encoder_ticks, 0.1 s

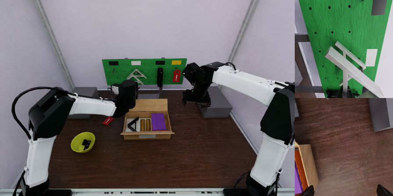R joints 30 105 98 -69 11 38, 362 -237 186, 30 -6 -95, -17 -98 1, 84. L joints -45 120 81 35 -45 -90, 490 82 242, 100 0 -5, 5 -4 100, 4. Camera -162 2 664, 77 0 -63, 0 -100 0
2384,3238,3167,1257,2177,2479,84,1541,3410,2971,2448,1537,1020,4

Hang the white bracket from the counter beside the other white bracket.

2384,3238,3167,1257,2177,2479,83,1538,3426,3002,2482,1533,1038,0
